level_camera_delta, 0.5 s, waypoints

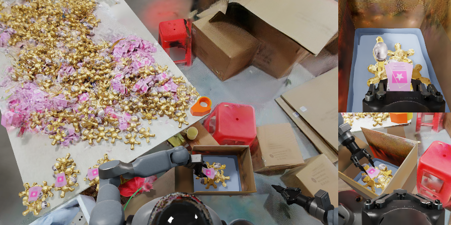R 505 1066 96, -44 75 49, 84 15 53, 0. L 224 1297 197, 58 80 -17, -14 -11 -99, 52. Camera 1470, 0 91 42, 100 0 0

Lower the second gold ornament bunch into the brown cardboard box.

R500500500 L498501500500500501466
